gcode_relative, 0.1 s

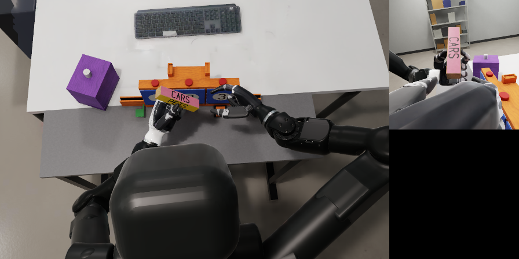R 409 -78 293, 1 99 -12, 99 -3 -13, 51, tips -22 82 169, -24 149 176, -27 102 120, -46 104 116, -64 103 111. L 412 20 302, 10 -59 80, 99 -3 -15, 26, tips -6 91 165, -5 139 175, 7 100 122, 26 105 118, 44 108 116. Camera 55 -34 1146, 31 1 -95, -2 -100 -2

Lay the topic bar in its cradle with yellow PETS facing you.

T1 G91 G1 X0.4 Y3.7 Z-0.1 A-0.1 B0.1 C-0.1 S58.3
T2 G91 G1 X0.0 Y0.0 Z0.0 A-0.1 B0.2 C0.0 S0.0
